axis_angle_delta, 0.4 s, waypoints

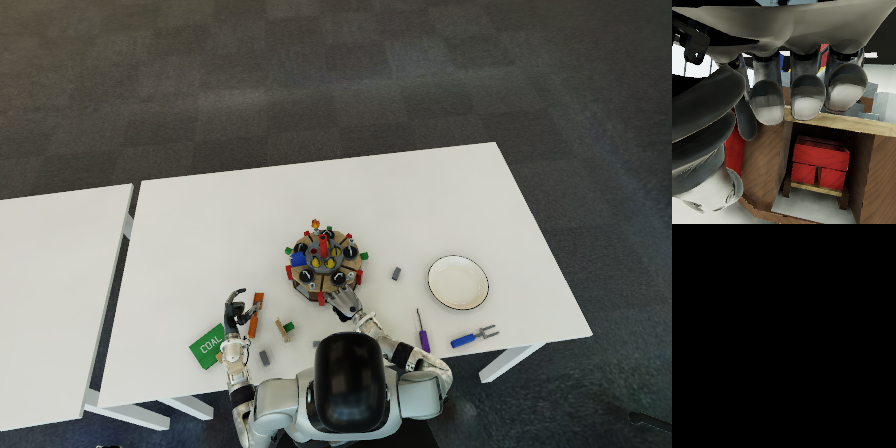R 306 34 50, 43 36 -83, -65 -51 -56, 31, tips -13 -75 136, -14 -118 135, 2 -82 86, 16 -84 82, 28 -86 76. L 297 258 116, 71 -69 15, 70 71 -5, 49, tips 13 66 138, 10 129 135, 17 82 84, 30 83 78, 44 87 71. Camera -136 10 1121, 56 0 -83, -2 -100 -2

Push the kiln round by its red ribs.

right position: -0.2 1.4 0.0; rotation: -0.24 -0.17 -0.96 2.0; gripper: 3.4; thumb: 0.0 -0.1 0.0; index: 0.0 0.0 0.0
left position: 0.0 0.0 0.0; gripper: 4.8; thumb: 0.0 0.0 0.0; index: 0.0 0.0 0.0
